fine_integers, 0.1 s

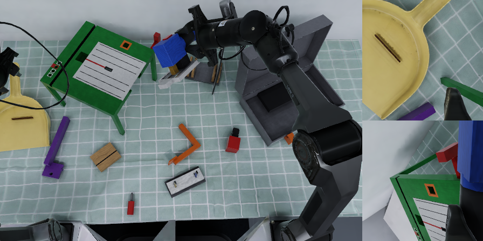R 463 -30 241, 39 65 -65, -58 -38 -72, 38. L 361 402 210, 38 8 -92, 77 -58 27, 42. Camera 0 2 847, 37 -3 -93, -1 -100 3
46333,-3012,24129,-20866,9386,-1243,3825,36149,40167,21029,26378,13828,5793,4191

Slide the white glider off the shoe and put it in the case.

46390,-2734,24216,-20794,9304,-1004,0,38046,32255,23833,26466,9335,6589,4210
